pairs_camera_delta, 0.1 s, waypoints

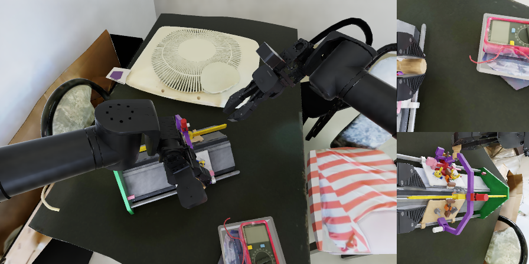R 98 -56 688, -67 58 46, -31 -78 53, 26. L 4 149 642, 30 48 82, -90 42 9, 24. Camera 750, 0 -58 -82

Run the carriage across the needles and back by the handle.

R: position x=+0 y=+0 z=+0 rotation rx=-0.5 ry=+0.0 rz=+0.0 grip=+1 | L: position x=-40 y=+11 z=-8 rotation rx=-0.4 ry=-0.4 rz=+0.0 grip=-3
